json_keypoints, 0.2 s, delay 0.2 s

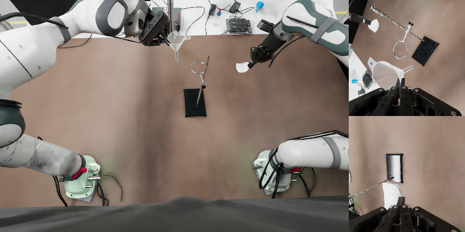R 412 -363 358, -14 38 -91, 1 -92 -39, 1. L 445 36 478, 13 -51 -85, -50 71 -50, 3. Camera -154 22 1054, 40 -1 -91, -3 -100 0
{"right": {"points": [429.2, -409.1, 467.8, 412.4, -353.8, 362.1, 412.6, -373.0, 354.0]}, "left": {"points": [429.6, 96.9, 580.2, 439.0, 43.8, 472.3, 450.6, 27.5, 483.8]}}

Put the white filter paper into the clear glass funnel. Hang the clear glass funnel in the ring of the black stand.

{"right": {"points": [433.1, -396.5, 475.5, 414.1, -337.8, 372.1, 414.1, -356.0, 363.7]}, "left": {"points": [427.6, 31.8, 586.8, 436.9, -22.4, 479.7, 442.2, -38.6, 490.2]}}
